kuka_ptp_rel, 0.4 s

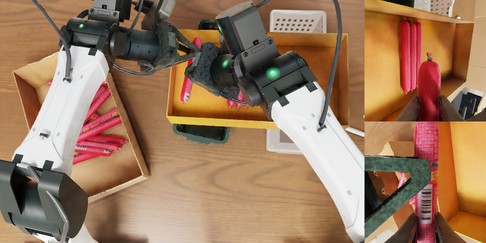R joints 30 106 94 -42 -28 55, 381 40 228, 25 64 -73, -21 -70 -68, 16. L joints -11 114 101 -53 50 -24, 426 42 221, 12 -79 -60, -2 -61 79, 17. Camera 144 -3 875, 21 9 -97, 2 -100 -9

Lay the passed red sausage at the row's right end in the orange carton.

R: PTP_REL {A1 -0.01, A2 0.11, A3 0.20, A4 -0.10, A5 0.31, A6 0.03}
R: GRIP(9.7)
L: GRIP(35.8)
